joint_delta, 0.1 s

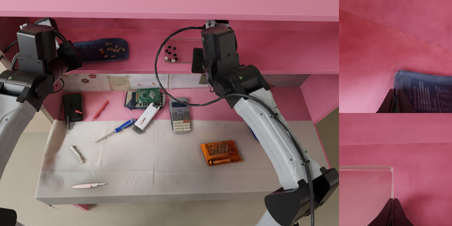R joints 24 104 111 -41 22 14, 491 -156 337, 86 -2 -51, -3 -100 -1, 2. L joints -12 97 101 -34 -9 -27, 496 230 332, 87 -3 -50, 16 -93 33, 5. Camera 2 -6 858, 49 -6 -87, -4 -100 5

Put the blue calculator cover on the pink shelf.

R499511487496498501499 L502504482502505503495
